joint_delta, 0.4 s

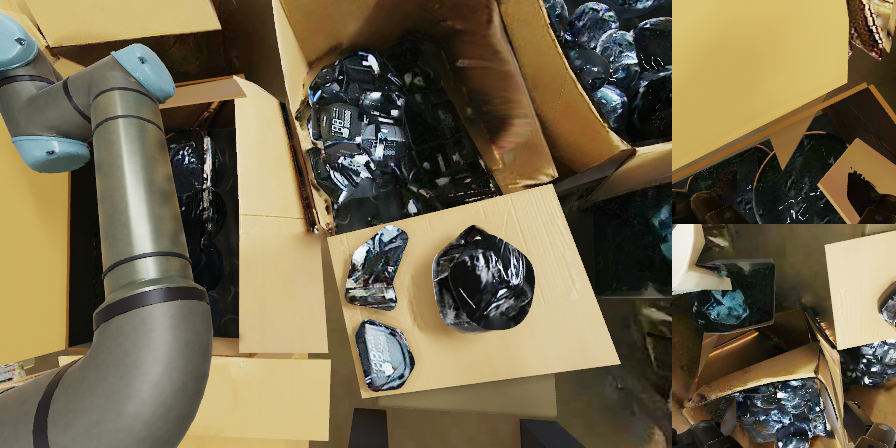R joints 44 -126 111 -96 -70 -40, 378 -285 610, 48 1 -88, 2 100 2, 87. L joints 114 -28 42 -114 -64 139, 711 815 245, -4 46 -89, 93 -32 -21, 88. Camera 454 196 847, 12 12 -99, 1 -99 -12

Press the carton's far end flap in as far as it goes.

L500503502496500500500
